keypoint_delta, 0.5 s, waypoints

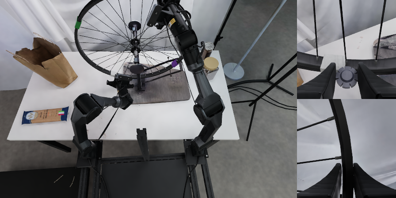R 38 391 633, -34 -11 93, 42 -91 5, 13. L -205 860 596, -30 27 91, 85 50 13, 28. Camera 1021, -2 89 46, 100 2 0

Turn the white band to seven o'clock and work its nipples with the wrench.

R500500500502496500499504500 L495505515474484497521512504
